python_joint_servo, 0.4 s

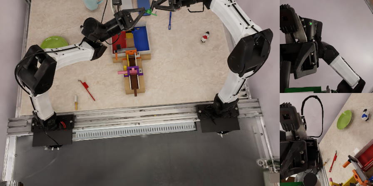R joints 17 108 101 -38 -68 15, 388 -121 301, -1 97 -26, 54 -21 -82, 49. L joints -45 115 74 66 28 -72, 335 -53 336, 22 -90 37, -56 20 80, 10. Camera -143 -11 912, 28 -2 -96, -8 -100 0
right.servo_j([0.293, 1.882, 1.771, -0.662, -1.193, 0.269])
right.gripper.move(0.049)
left.servo_j([-0.793, 2.002, 1.294, 1.146, 0.496, -1.262])
left.gripper.move(0.010)

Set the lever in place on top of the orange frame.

right.servo_j([0.334, 1.847, 1.753, -0.580, -1.168, 0.326])
left.servo_j([-0.793, 2.002, 1.294, 1.144, 0.496, -1.262])
left.gripper.move(0.000)
